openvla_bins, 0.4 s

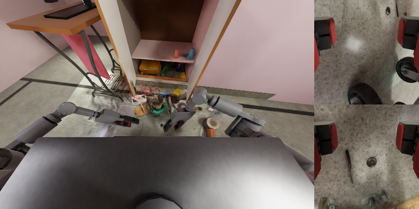R 127 232 831, -32 68 66, -90 0 -43, 106. L -219 173 808, 69 34 64, 73 -32 -61, 106. Base. Camera 931, 0 -54 -84

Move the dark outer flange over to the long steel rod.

108 134 128 125 115 137 254 128 128 128 128 128 128 255 128 128 128
